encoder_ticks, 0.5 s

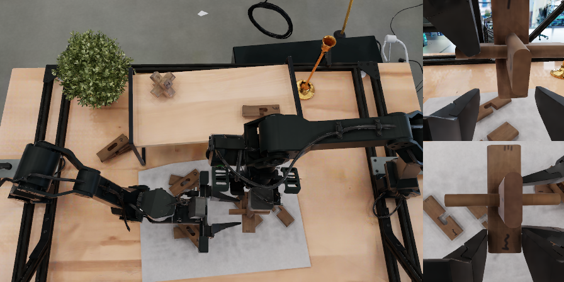R joints 1 111 101 -73 -18 -88, -47 -67 157, -30 9 -95, 2 100 9, 28. L joints -11 120 43 73 -11 1, -76 -40 113, -1 -100 -7, -100 2 -2, 45. Camera -201 26 926, 35 -2 -94, -2 -100 1
2055,3315,3196,1219,1844,1044,28,1918,3414,2543,2880,1921,2058,45

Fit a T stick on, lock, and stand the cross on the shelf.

2055,3315,3196,1219,1844,1044,0,1905,3371,2459,2919,1911,2056,46
